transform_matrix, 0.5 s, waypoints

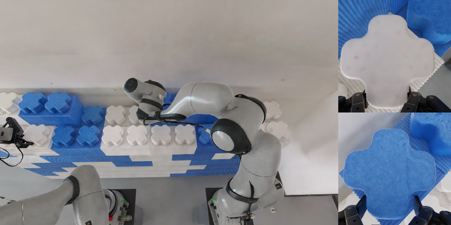R 512 72 1073, 27 -26 -93, -70 -71 0, 78. L 354 832 952, 23 -21 -95, -70 -71 -1, 57. Camera -80 21 2019, 50 -3 -86, -2 -100 2
right matrix: 0.661 -0.700 0.271 0.512 -0.648 -0.714 -0.263 0.072 0.378 -0.002 -0.926 1.073; gripper: 0.078
left matrix: 0.675 -0.702 0.226 0.354 -0.671 -0.712 -0.207 0.832 0.307 -0.012 -0.952 0.952; gripper: 0.057

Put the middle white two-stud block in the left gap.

right matrix: 0.662 -0.701 0.267 0.514 -0.649 -0.714 -0.263 0.074 0.375 0.001 -0.927 1.072
left matrix: 0.674 -0.704 0.222 0.359 -0.672 -0.710 -0.211 0.834 0.307 -0.007 -0.952 0.922; gripper: 0.016
